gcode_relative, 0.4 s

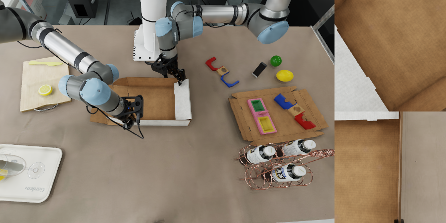R 548 -107 72, -6 26 -96, 100 -2 -7, 4. L 326 96 53, 23 17 -96, -59 -76 -28, 88. Camera 855 -9 799, -43 7 -90, 6 100 5

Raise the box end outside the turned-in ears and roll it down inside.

T1 G91 G1 X0.0 Y0.0 Z0.0 A0.0 B0.0 C0.0 S0.0
T2 G91 G1 X-2.4 Y12.4 Z-8.0 A-3.9 B4.7 C-5.2 S87.2
